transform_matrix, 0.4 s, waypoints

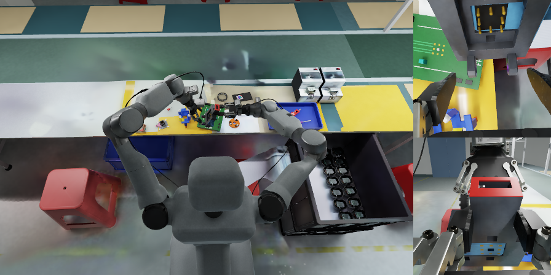R 553 -32 242, 1 100 -1, 100 -1 0, 40. L 556 45 179, 1 -38 -92, -100 0 -1, 73. Camera -160 26 1257, 47 -1 -88, -2 -100 0
right matrix: -0.004 1.000 0.006 0.553 0.008 -0.006 1.000 -0.032 1.000 0.004 -0.008 0.242; gripper: 0.040
left matrix: -0.003 -1.000 0.012 0.556 -0.923 -0.002 -0.384 0.045 0.384 -0.013 -0.923 0.179; gripper: 0.073

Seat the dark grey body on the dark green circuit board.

right matrix: -0.004 1.000 0.005 0.553 0.007 -0.005 1.000 -0.032 1.000 0.004 -0.007 0.242; gripper: 0.027
left matrix: 0.000 -1.000 0.008 0.555 -0.923 -0.003 -0.385 0.034 0.385 -0.008 -0.923 0.149; gripper: 0.074
